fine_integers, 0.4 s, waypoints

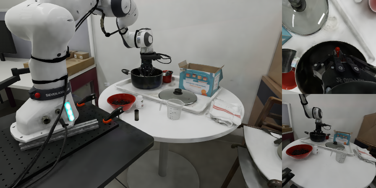R 686 148 75, -15 -13 -98, -80 59 4, 17. Camera -217 -611 482, 68 61 -40, 67 -74 0
68630,14774,7462,13316,-26279,726,1672

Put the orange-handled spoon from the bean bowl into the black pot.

69595,14920,4036,13205,-26484,1233,0
